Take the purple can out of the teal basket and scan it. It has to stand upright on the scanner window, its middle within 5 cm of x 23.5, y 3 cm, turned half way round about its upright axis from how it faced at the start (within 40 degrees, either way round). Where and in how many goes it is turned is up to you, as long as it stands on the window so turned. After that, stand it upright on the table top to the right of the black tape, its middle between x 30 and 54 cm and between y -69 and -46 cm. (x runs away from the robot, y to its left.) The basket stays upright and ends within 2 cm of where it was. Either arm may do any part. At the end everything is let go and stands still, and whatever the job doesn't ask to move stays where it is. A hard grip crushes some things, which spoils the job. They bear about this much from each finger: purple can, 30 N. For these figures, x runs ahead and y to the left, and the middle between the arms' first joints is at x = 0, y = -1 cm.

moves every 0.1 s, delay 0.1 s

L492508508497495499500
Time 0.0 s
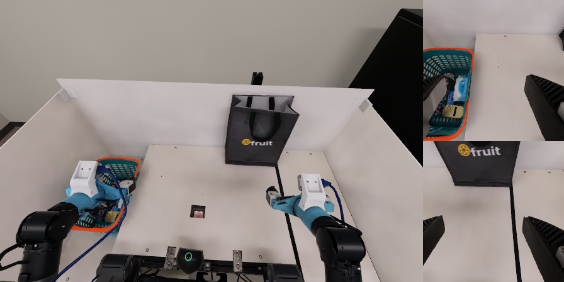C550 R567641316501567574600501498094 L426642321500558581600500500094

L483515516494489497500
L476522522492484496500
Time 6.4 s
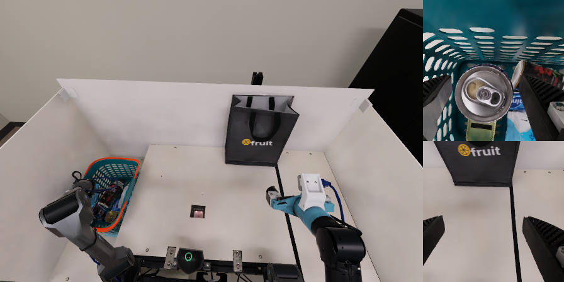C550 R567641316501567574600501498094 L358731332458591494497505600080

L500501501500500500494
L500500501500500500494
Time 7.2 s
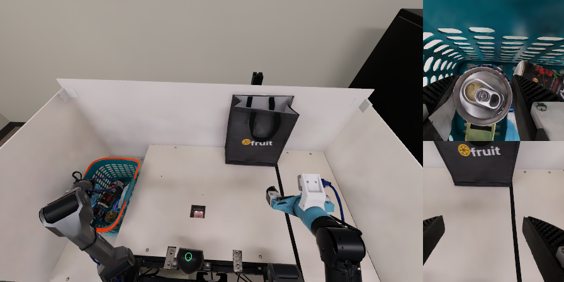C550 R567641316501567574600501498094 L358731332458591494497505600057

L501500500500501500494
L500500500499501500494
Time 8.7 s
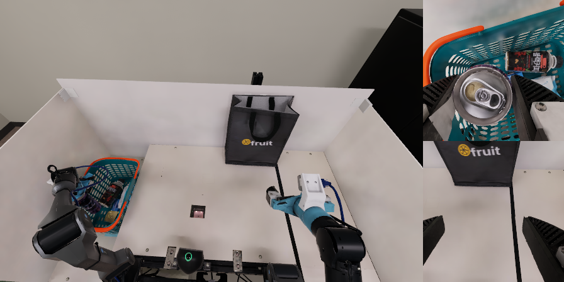C550 R567641316501567574600501498094 L363695331460591510536506593057

L538441507504525502500
L543450509505525503500
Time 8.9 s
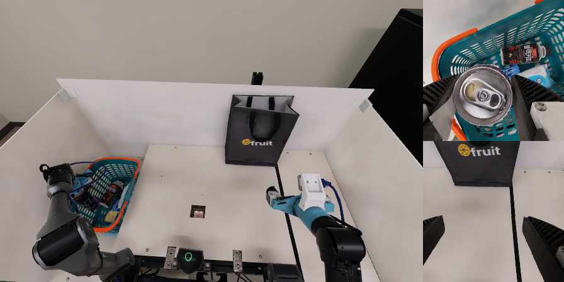C550 R567641316501567574600501498094 L370684331461590518552505585057

L544457509506525504500
L544466508506525504500
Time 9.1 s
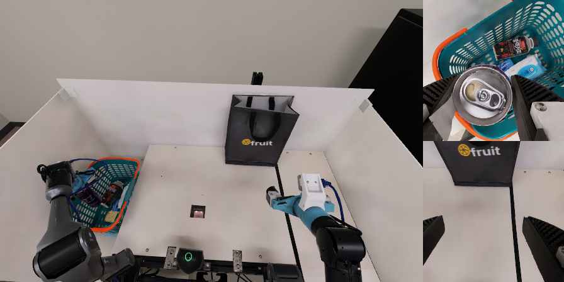C550 R567641316501567574600501498094 L375679332461589524561505579057

L544473507506526504500
L546481506504526502500
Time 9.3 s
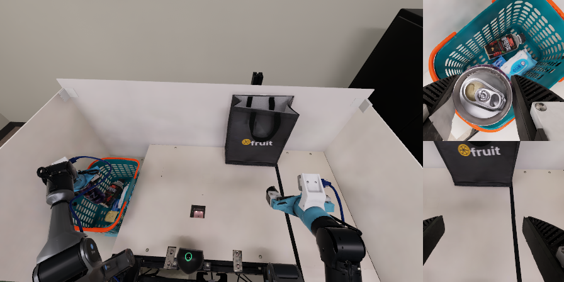C550 R567641316501567574600501498094 L383674332464587534574504567057

L547485505503526502500
L548489505503526501500
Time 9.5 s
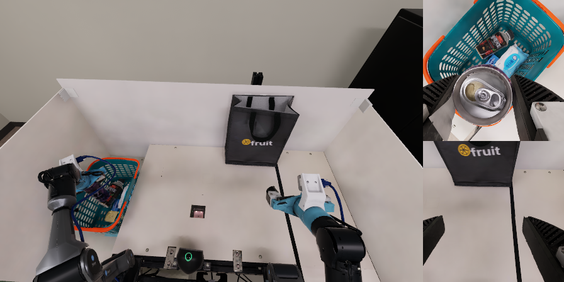C550 R567641316501567574600501498094 L388673332467586538581505559057

L549491504503526501500
L549494504502526500500
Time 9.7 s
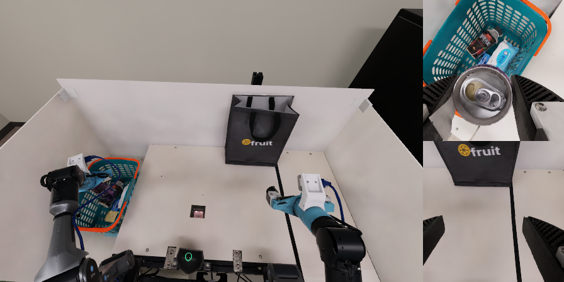C550 R567641316501567574600501498094 L397671332474586545590505543057

L550495503502526500500
L550497502502526500500
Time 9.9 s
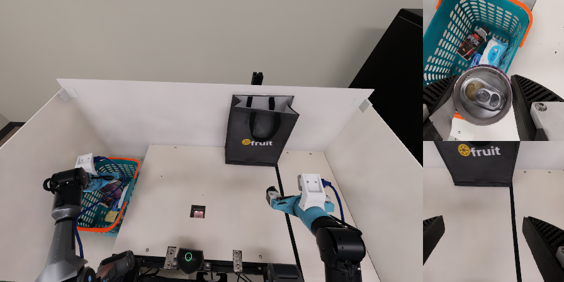C550 R567641316501567574600501498094 L404671332480585548595506530057

L550498501502526500500
L549499499501526499500
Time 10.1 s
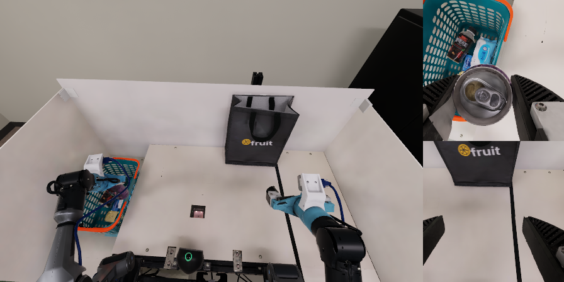C550 R567641316501567574600501498094 L410672331485585550598506519057

L549500498501525499500
L550500497501526499500
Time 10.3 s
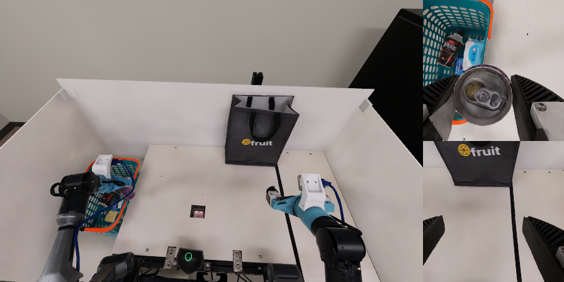C550 R567641316501567574600501498094 L418672331494586551600506501057

L550500497501526499500
L549501496501526499500
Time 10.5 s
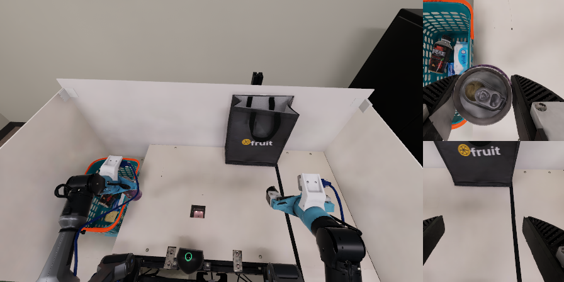C550 R567641316501567574600501498094 L423673330500586552599507490057

L549501495500525499500
L549501494500525499500
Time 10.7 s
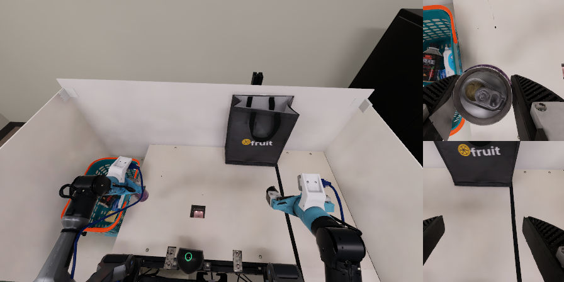C550 R567641316501567574600501498094 L430674329507586551597507476057

L549502494500526499500
L549504494499526499500
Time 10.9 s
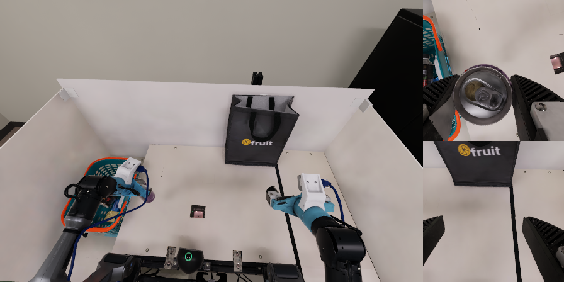C550 R567641316501567574600501498094 L437674328513586549592507462057

L549505495498526499500
L549505495497525499500
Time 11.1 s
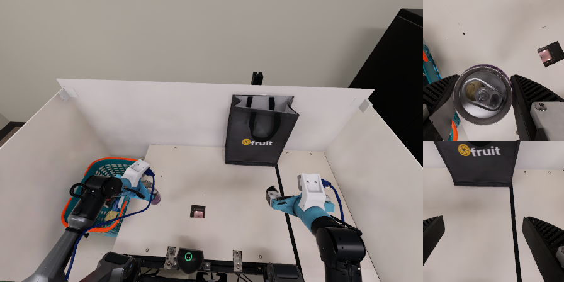C550 R567641316501567574600501498094 L445676326521587544583507445057

L549504496498525499500
L549502497499525499500
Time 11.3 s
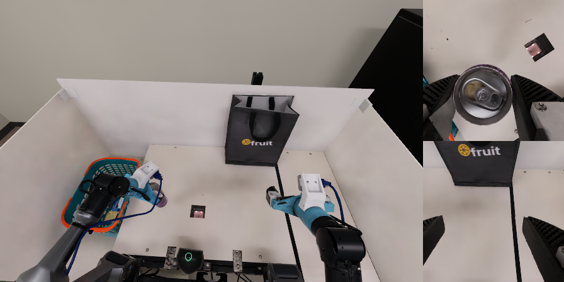C550 R567641316501567574600501498094 L450677325525588539577506437057

L550501497499526499500
L550501497499526499500
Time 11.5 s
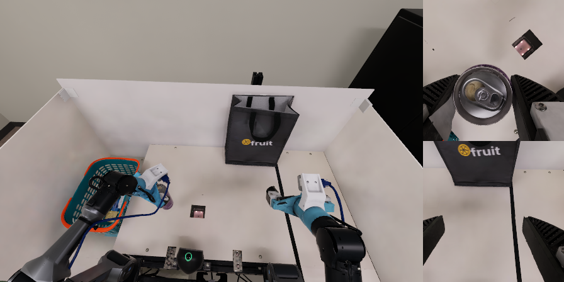C550 R567641316501567574600501498094 L457679324529589534567506426057

L550502497499526499500
L549504496499525499500
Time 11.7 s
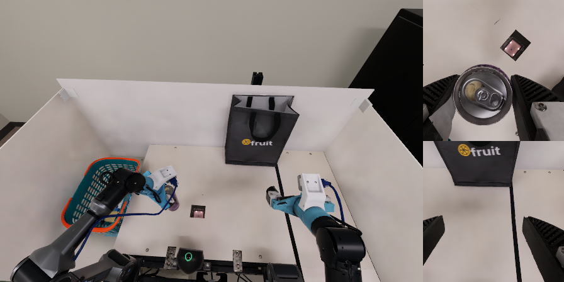C550 R567641316501567574600501498094 L464680323533590528555505417057

L549506496499525499500
L547508496499525499500
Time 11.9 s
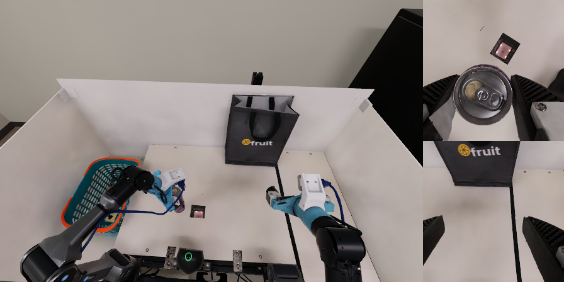C550 R567641316501567574600501498094 L470682322535591521543505410057

L544510497499524499500
L532506498499517498500
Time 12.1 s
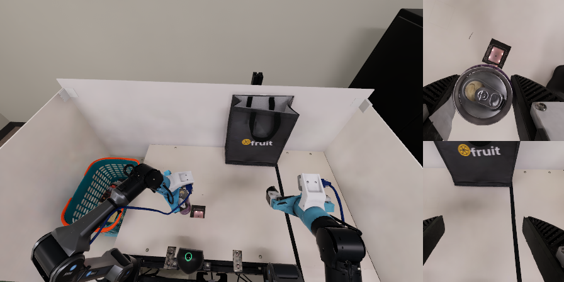C550 R567641316501567574600501498094 L476684322537592515529504404057

L526507498500514498500
L523508498500512498500
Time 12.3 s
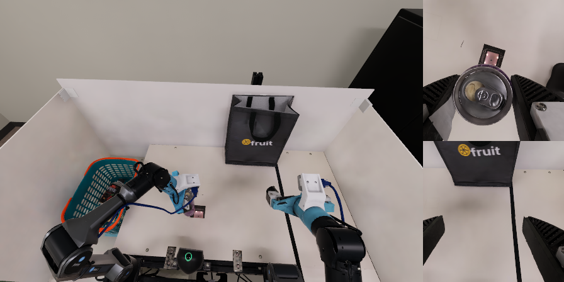C550 R567641316501567574600501498094 L479687321537592511522503402057

L522508498500511498500
L517508499500508497500
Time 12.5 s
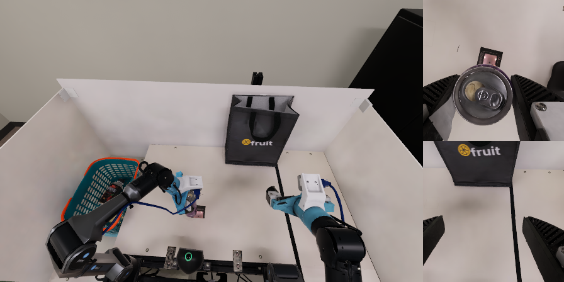C550 R567641316501567574600501498094 L481689321537592508515503401057

L513507500500506497500
L510507500500505497500
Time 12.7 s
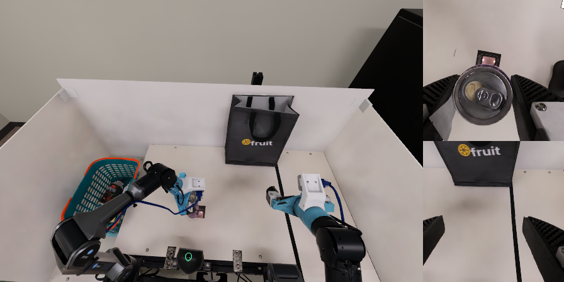C550 R567641316501567574600501498094 L483691322538592507511503401057

L508508498500504498500
L507505498499502498500
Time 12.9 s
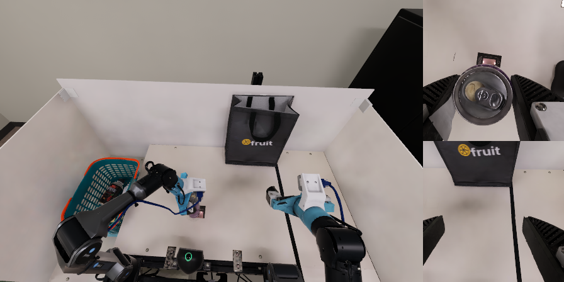C550 R567641316501567574600501498094 L483693322538592506508503400057

L506504498499502498500
L506505498499502497500
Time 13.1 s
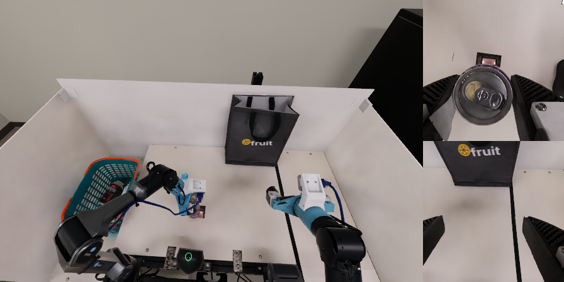C550 R567641316501567574600501498094 L483693321539592506507503400057

L506507498499502497500
L506505499
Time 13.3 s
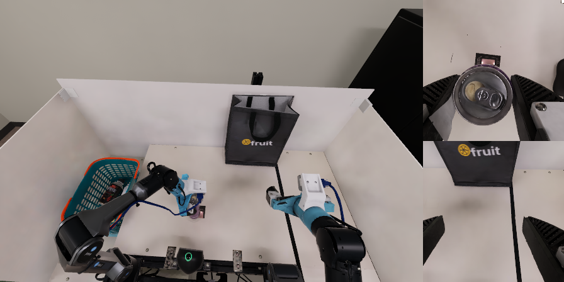C550 R567641316501567574600501498094 L483695321539592505506503400057

L505501500
L504500500
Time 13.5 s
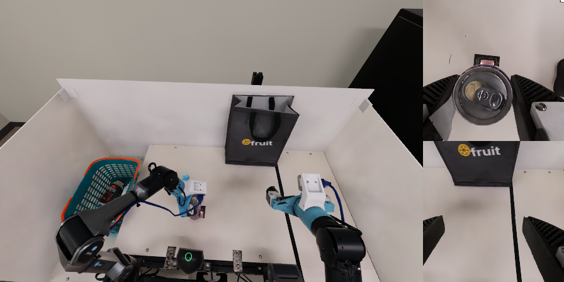C550 R567641316501567574600501498094 L484695321539592505505503400057

L504500499
L504500499
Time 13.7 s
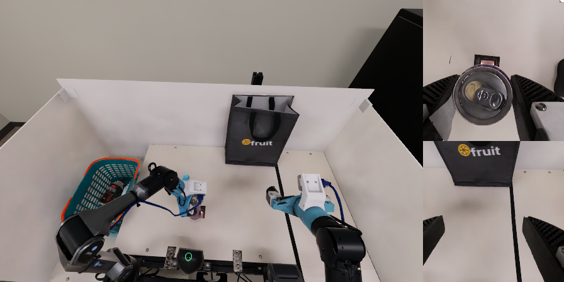C550 R567641316501567574600501498094 L484695321540592505505503400057

L504500499
L503500499
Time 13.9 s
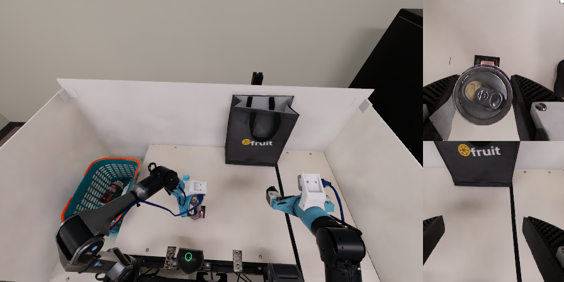C550 R567641316501567574600501498094 L484695321540591504505502400057

hold
hold
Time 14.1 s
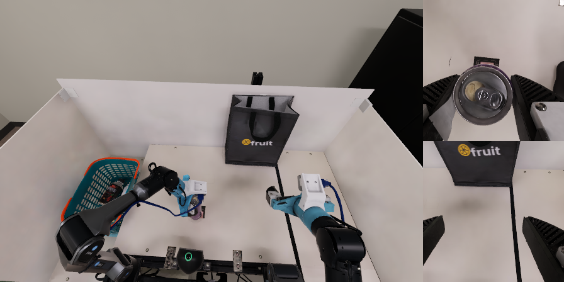C550 R567641316501567574600501498094 L485695321541591504506502400057

hold
hold
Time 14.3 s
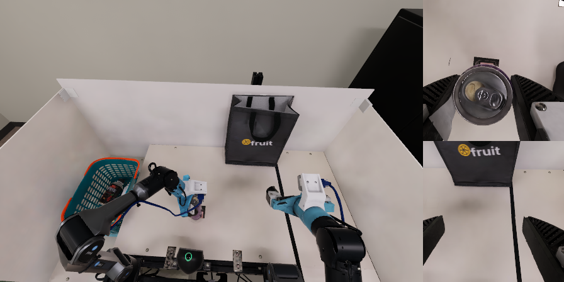C550 R567641316501567574600501498094 L485695321541591504506502400057

R490505508498495500500 L500500500500500500537
R479510516497490500500 L500500500500500500537
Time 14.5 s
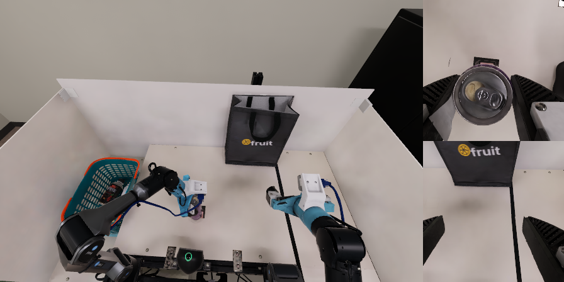C550 R566642316500567574600501499094 L485695321541591504506502400069

R470515521496487500500 L500500500500500500524
R466517524495486500500 L500499500501500500506
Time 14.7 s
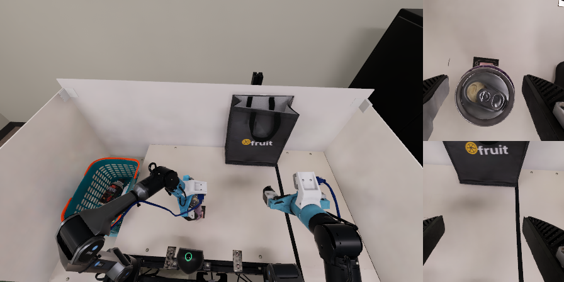C550 R561644319493569572600502507094 L485695321541591504506502400092

R466518522496487499500 L495487500
R465518520496487498500 L491475500501499500500
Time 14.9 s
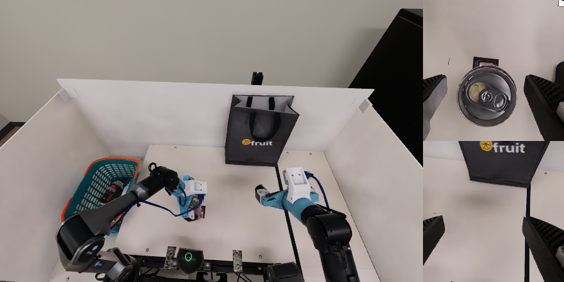C550 R554647323486572568598502518094 L484694321541591504506502400093

R464518516497487498500 L485463500503496497500
R465518513497488498500 L481455500505493495500
